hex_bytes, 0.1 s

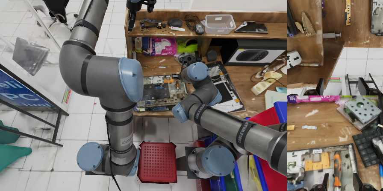R 219 775 501, 2 88 47, 100 0 -4, 42. L -80 582 720, -23 97 2, -2 1 -100, 58. Camera 908, -1 90 44, 100 1 0

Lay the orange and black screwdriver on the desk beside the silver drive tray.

7FE8017F68008008008758027DD81A7F6806803567
